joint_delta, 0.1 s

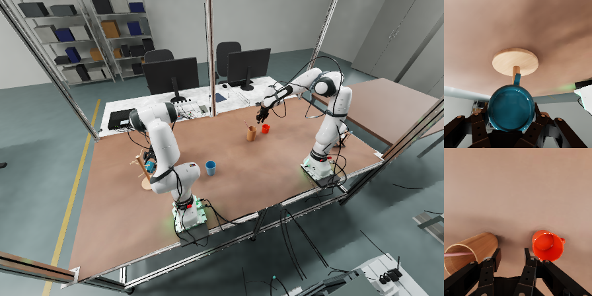R joints 16 12 4 -128 8 143 4, 525 -319 142, 4 11 -99, 18 -98 -10, 46. L joints 5 22 0 -123 33 96 21, 346 703 131, -68 46 -57, -57 -82 1, 72. Camera -558 478 1093, 66 -25 -71, -35 -94 0

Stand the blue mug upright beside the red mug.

R482443528481622468429499 L494507496521494480503460
